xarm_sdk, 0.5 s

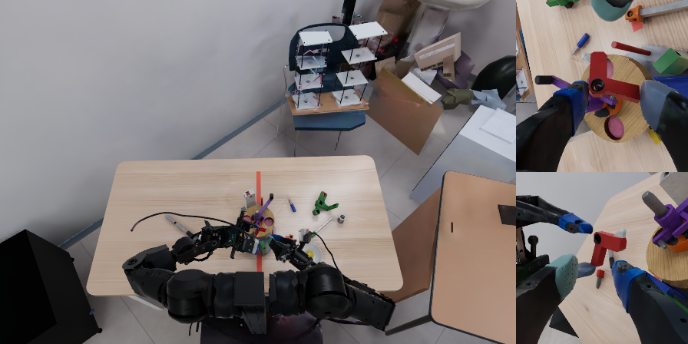R 227 -48 198, 66 75 -6, 46 -47 -76, 28. L 247 6 192, 31 -69 -66, -74 26 -62, 36. Camera -131 -18 1224, 52 1 -86, -2 -100 -2
right.set_servo_cartesian([227.2, -47.5, 198.4, -94.7, -40.6, -38.5])
right.set_gripper_position(258)
left.set_servo_cartesian([247.5, 6.0, 192.0, -136.6, -25.0, -131.6])
left.set_gripper_position(326)

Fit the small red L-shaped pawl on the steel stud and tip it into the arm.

right.set_servo_cartesian([243.0, -30.3, 197.4, -91.9, -39.2, -40.9])
right.set_gripper_position(249)
left.set_servo_cartesian([247.3, 5.9, 191.9, -136.6, -25.0, -131.6])
left.set_gripper_position(216)
